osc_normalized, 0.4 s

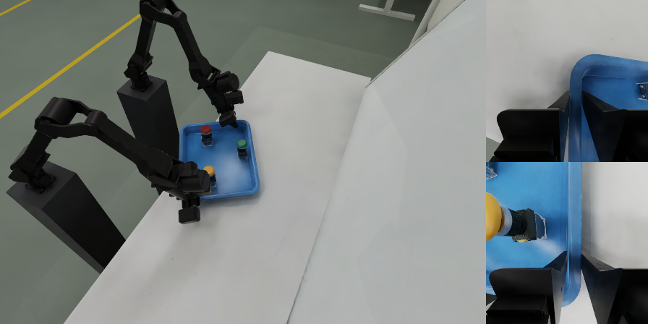R 426 -68 27, 16 38 -91, 49 -83 -25, 14. L 393 286 26, 51 3 -86, 50 -83 27, 14. Camera 765 -477 874, -25 56 -79, 91 41 0

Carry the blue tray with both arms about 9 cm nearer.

[-0.002, 0.002, 0.008, -0.006, -0.008, -0.001, 0.07, 0.002, 0.007, 0.002, 0.000, 0.000, 0.000, 0.08]
